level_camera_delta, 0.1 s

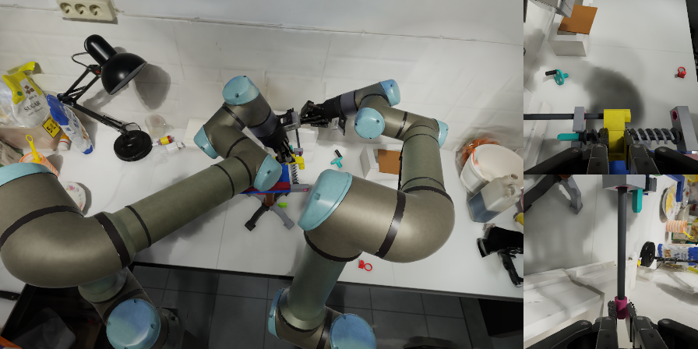R 139 769 741, -76 61 23, -63 -77 -6, 12. L 101 749 569, 48 88 5, 4 3 -100, 17. Camera 1053, 1 83 56, 100 -2 0

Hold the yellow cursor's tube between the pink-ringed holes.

R501500497500500500488 L500500500500500500483
